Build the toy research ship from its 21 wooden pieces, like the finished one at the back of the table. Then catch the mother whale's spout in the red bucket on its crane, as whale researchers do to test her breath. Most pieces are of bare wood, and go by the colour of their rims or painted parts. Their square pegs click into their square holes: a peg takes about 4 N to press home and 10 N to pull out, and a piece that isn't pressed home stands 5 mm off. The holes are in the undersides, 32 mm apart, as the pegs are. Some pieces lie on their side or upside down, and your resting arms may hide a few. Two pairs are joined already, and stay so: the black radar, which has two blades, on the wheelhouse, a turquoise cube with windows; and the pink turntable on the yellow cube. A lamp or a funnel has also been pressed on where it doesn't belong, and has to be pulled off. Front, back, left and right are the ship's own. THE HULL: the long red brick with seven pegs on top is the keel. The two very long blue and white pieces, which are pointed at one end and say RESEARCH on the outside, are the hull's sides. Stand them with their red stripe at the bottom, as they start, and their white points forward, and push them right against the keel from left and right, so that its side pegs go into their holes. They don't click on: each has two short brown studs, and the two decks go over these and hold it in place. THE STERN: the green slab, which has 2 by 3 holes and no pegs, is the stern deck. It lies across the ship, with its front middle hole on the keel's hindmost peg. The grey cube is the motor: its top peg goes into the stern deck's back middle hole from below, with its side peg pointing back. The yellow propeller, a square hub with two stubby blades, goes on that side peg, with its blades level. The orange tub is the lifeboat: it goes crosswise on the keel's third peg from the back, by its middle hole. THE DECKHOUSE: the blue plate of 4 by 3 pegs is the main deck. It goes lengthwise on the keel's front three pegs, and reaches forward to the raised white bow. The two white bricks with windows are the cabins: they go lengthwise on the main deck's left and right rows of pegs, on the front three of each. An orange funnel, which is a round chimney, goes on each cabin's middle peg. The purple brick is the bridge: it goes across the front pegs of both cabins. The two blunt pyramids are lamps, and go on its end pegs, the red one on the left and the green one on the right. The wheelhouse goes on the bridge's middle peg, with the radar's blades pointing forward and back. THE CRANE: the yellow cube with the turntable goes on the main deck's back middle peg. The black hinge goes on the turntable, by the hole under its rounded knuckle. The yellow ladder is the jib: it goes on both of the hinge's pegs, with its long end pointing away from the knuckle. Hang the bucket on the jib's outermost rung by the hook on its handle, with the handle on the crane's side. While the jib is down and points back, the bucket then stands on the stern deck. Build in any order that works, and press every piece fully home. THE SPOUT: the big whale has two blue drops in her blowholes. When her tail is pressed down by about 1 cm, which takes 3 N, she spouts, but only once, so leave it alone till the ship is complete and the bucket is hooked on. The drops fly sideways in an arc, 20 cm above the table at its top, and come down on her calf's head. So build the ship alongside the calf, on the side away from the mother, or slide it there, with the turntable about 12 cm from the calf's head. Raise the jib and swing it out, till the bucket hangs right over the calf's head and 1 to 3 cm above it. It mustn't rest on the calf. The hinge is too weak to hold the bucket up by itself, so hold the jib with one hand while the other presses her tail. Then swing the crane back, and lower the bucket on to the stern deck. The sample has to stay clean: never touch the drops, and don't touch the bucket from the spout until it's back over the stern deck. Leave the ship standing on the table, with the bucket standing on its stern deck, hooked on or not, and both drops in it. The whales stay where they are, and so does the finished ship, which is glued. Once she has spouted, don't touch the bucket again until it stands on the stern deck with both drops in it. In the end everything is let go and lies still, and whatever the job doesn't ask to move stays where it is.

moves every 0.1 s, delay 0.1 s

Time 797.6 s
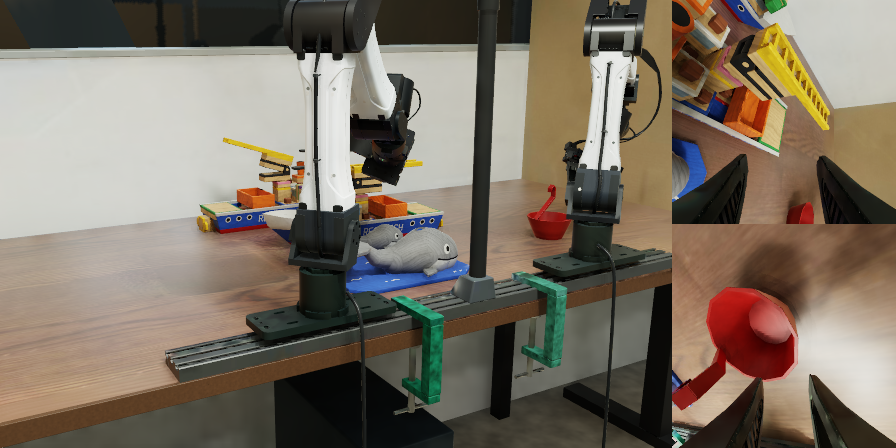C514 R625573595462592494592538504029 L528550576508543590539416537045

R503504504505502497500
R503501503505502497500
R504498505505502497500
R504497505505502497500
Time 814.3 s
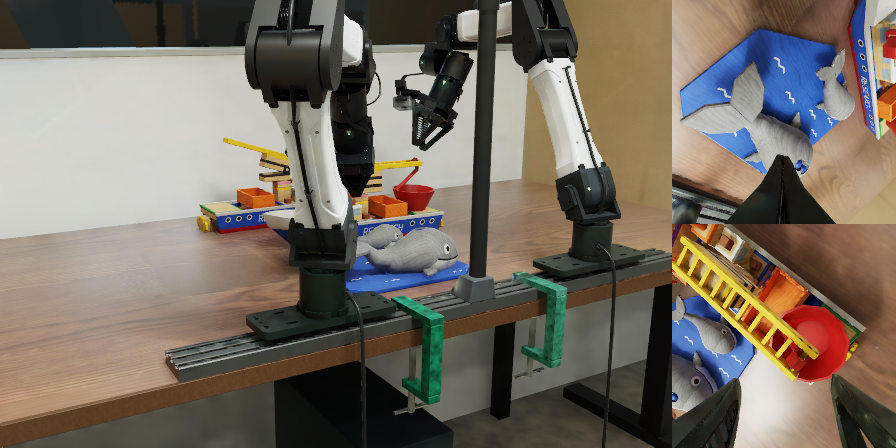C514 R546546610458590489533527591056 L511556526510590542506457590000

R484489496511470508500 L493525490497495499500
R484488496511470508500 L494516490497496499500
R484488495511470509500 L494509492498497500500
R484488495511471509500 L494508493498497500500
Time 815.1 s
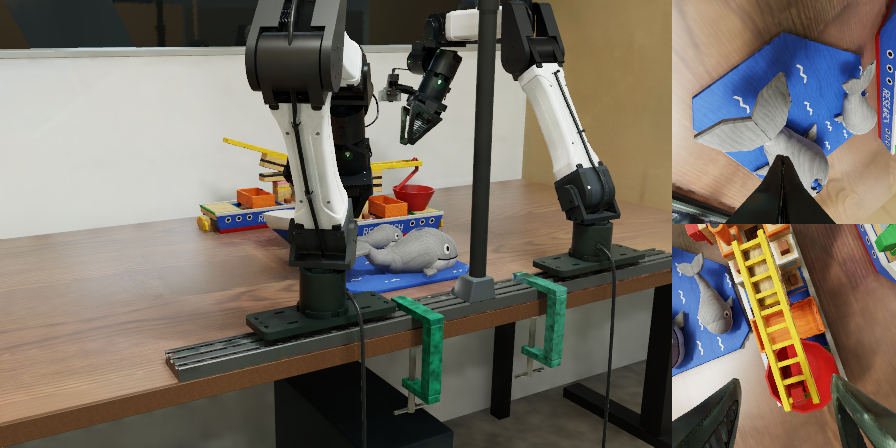C514 R539544609456588481479510597056 L510562524510591541502459591000

R486494494508478508500 L498502498
R487498494506485506500 L499502498
R488501494503491505500
R489502494501494504500
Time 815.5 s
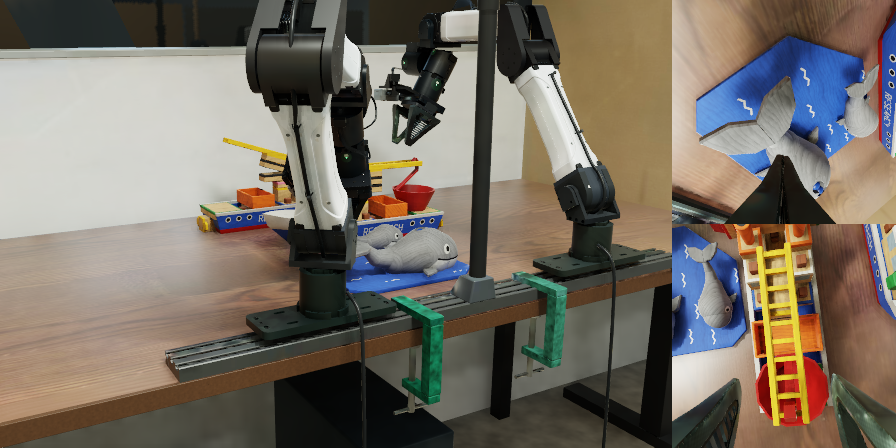C514 R536544608455587480463502593056 L509562523509591541502459591000

R491504492500495503500
R491504492500496503500
R492504491499496503500
R493500492500496503500
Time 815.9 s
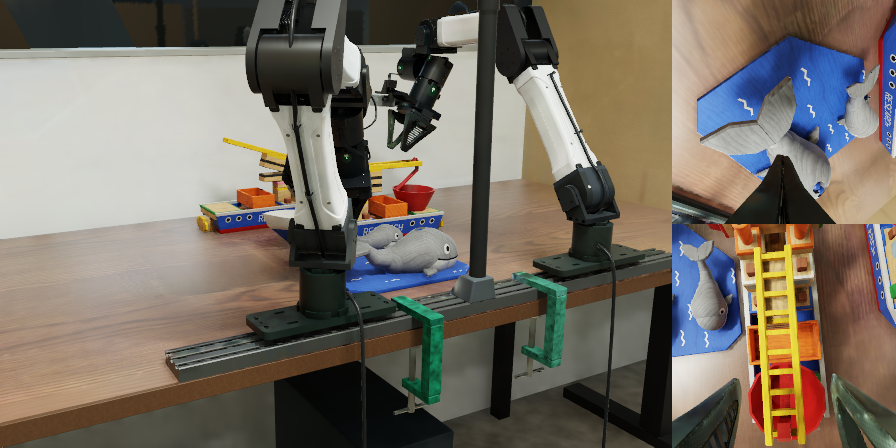C514 R535547608455587479462502592056 L509562523509591541502459591000

R495496494500497503500
R496494494500497503500
R496493494500497503500
R496493494500497503500
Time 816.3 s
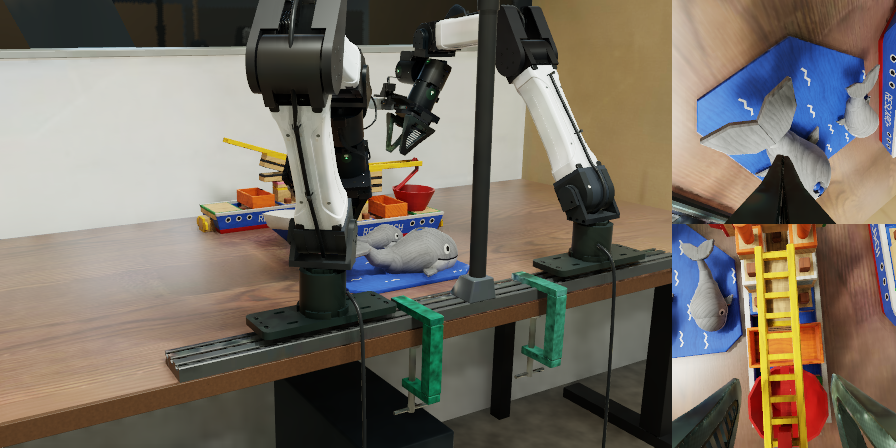C514 R534549607455587479461502592056 L509562523509591541502459591000

R496493494500498503500
R497494495500498502500
R498494496
R499494498
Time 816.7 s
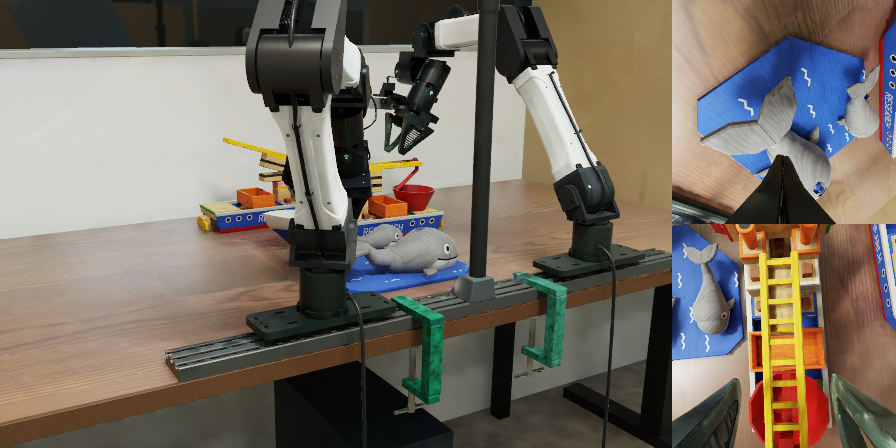C514 R533548607454586478459502591056 L509562523509591541502459591000

R500495499
R500495500
R500495500
R500495500
R500495500
R500495501
R500496501
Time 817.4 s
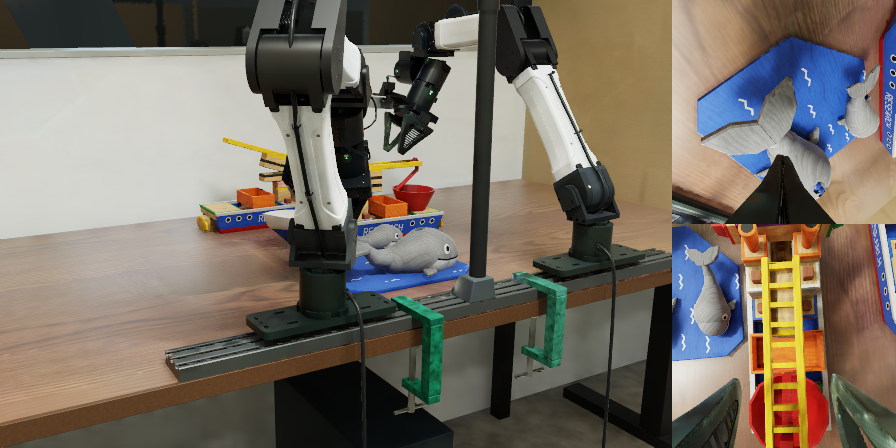C514 R533548606454586478459501591056 L509562523509591541502459591000

R500497501
R500498501
R500498501
R500498501
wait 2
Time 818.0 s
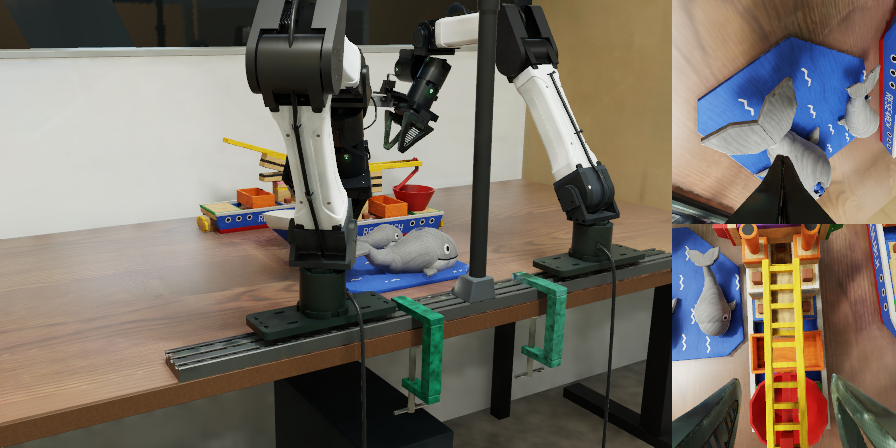C514 R533547606453586478459501591056 L509562523509591541502459591000

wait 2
R497505499
R495509497
R493514494
R493519493498500499500
R495522493497500498500
